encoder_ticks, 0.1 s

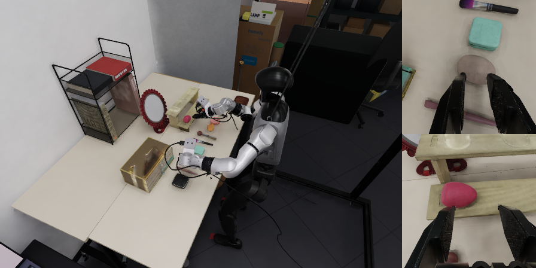R joints -46 -5 13 -6 60 58 -71, 392 -72 106, 83 -11 -54, -13 -99 0, 47. L joints -47 68 -42 24 -34 5 -72, 306 190 67, 16 -69 -71, -97 -24 1, 23. Camera -14 859 974, 26 -65 -71, -93 -37 0
1522,1987,2192,1976,2736,2707,1245,47,1516,2824,1571,2324,1660,2101,1226,23

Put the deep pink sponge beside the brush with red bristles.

1491,2008,2218,2017,2707,2677,1257,48,1516,2824,1571,2324,1660,2101,1226,23
